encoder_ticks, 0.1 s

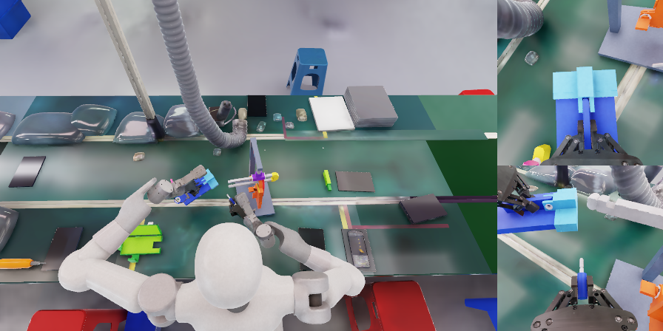R joints 23 39 -55 -128 53 33 -36, 426 18 144, 77 51 -38, 57 -82 7, 12. L joints -76 64 76 -108 -55 48 -21, 499 176 175, 52 -42 -74, -80 -55 -25, 8. Camera -97 -16 1244, 55 -3 -84, -4 -100 2
2308,2491,1426,597,2650,2428,1633,12,1178,2777,2912,816,1423,2593,1806,8

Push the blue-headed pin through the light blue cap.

2342,2332,1383,678,2550,2465,1592,0,1178,2777,2912,816,1423,2593,1806,0
